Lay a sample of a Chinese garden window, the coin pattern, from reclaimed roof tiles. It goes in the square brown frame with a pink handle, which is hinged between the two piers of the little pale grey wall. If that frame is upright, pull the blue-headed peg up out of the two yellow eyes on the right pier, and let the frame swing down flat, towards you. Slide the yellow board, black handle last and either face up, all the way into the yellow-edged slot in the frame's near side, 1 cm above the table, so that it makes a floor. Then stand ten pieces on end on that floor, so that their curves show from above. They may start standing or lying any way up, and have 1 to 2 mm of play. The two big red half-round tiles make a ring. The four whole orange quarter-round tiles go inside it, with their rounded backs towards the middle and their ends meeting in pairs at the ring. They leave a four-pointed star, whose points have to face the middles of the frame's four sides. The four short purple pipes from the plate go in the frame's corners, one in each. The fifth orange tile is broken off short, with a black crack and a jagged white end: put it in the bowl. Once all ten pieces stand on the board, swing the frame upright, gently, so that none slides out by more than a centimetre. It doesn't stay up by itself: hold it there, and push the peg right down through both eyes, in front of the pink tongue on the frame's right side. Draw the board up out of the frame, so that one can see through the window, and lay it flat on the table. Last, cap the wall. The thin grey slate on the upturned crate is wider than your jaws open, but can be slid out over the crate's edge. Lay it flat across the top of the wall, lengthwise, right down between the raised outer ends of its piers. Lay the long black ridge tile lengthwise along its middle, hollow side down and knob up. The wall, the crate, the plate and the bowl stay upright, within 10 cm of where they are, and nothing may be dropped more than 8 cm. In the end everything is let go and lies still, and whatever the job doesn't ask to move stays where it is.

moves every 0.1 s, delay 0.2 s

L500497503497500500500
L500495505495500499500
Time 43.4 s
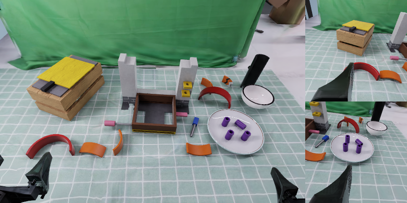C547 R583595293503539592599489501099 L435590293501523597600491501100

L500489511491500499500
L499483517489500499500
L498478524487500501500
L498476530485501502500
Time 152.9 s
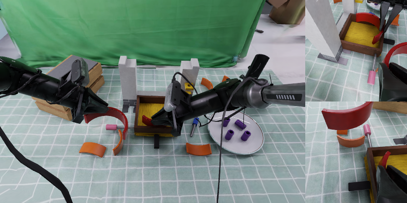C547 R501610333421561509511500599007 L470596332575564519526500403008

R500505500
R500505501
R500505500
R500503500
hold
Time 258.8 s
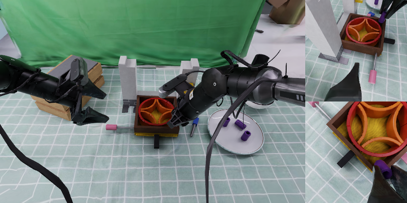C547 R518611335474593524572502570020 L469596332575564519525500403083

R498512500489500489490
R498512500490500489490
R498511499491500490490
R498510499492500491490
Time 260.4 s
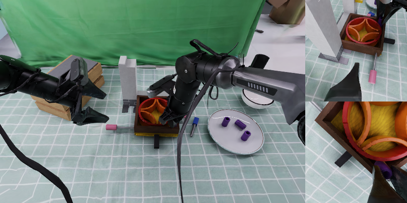C547 R518615336493600506572501569020 L469596332575564519525500403083

R499500500500500500514
R499500500500500500508
R499499500500499501506
hold
hold
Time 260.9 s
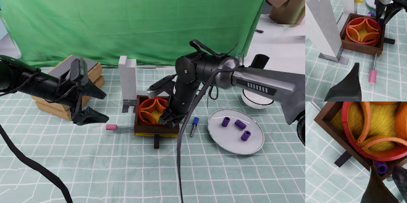C547 R518616336493600506572500569029 L469596332575564519525500403083

hold
hold
R501489500500500500500
R502478499
R508465500501503501500
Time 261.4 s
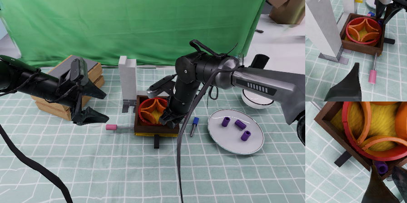C547 R518615336493600506572500570028 L469596332575564519525500403083

R515455502503505502500
R523451504506508504505
R527452505507510505505
R533450502508512505507
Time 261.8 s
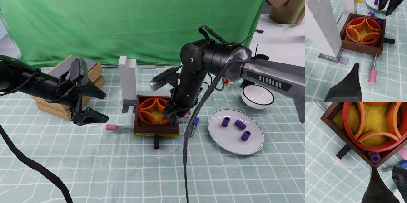C547 R520606336493599507573500568029 L469596332575564519525500403083

R538448498509514505505
R541458497508515505510
R542468498507516505508
R542478500507516504500
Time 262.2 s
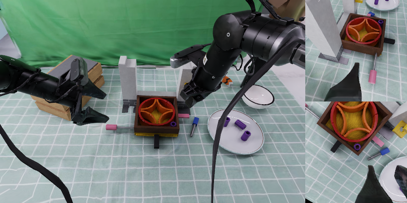C547 R531589337488598517581499559039 L469596332575564519525500403083

R529486502505512503500
R525501507505511502500
R525516510503512502500
R529525513503514502500
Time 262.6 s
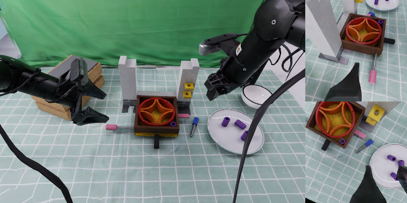C547 R543582337488596524589499546044 L469596332575564519525500403083

R523519511503511502500
R520521511502510501500
R519527510501509501500
R520534510500509501500
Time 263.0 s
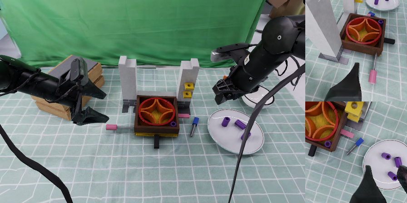C547 R552590339491596526593500536044 L469596332575564519525500403083

R516530509500508500500
R515527507500507500500
R513524506500507500500
R513523505500506500500
